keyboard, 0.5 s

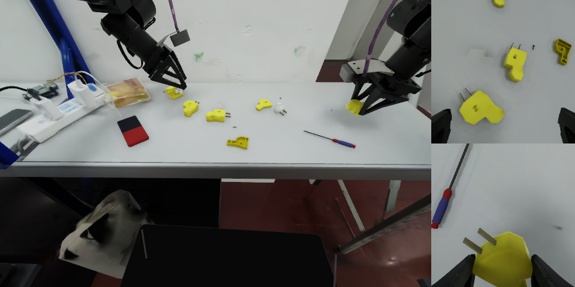R 360 261 379, -23 97 9, 7 -7 100, 43. L -95 226 453, 69 72 -7, 14 -24 -96, 88. Camera 338, -1 72 69, 100 2 0

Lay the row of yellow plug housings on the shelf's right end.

R> d19 f26 w2 k2 l8 x10 L> a8 f15 w8 i6 e3 j5
